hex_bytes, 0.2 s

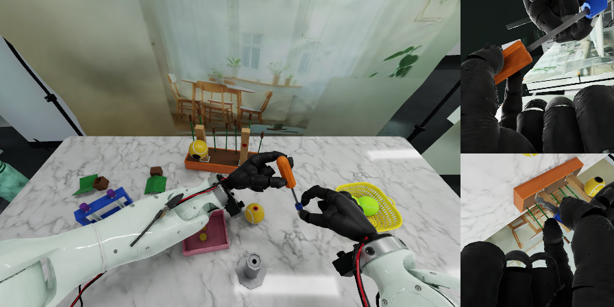R 164 416 215, -86 33 38, -42 -6 -90, 11, tips 10 -130 195, 5 -153 185, -10 -130 105, 7 -131 92, 23 -123 99. L 121 331 241, 71 -47 -53, 62 6 78, 18, tips -17 128 205, -27 162 189, -21 130 100, -12 126 85, 11 123 92. Camera 611, 0 74 68, 100 0 0

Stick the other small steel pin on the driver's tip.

8057FC7FD800800800FFF8008008008008008008008008008008008008008008008308028057F97F0806FFF800800800800800800800800800800800800800800800
